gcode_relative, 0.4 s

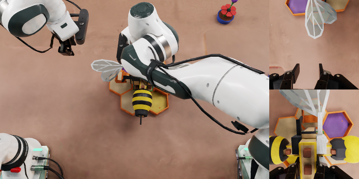R 332 -9 196, -2 -3 -100, 100 -7 -2, 32. L 377 279 289, 0 0 -100, -100 8 0, 45. Camera -89 19 1042, 36 1 -93, 0 -100 -2

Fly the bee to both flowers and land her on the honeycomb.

T1 G91 G1 X27.7 Y-42.2 Z8.8 A0.2 B-0.3 C-6.9 S0.0
T2 G91 G1 X0.0 Y0.0 Z0.0 A0.0 B0.0 C0.0 S45.0
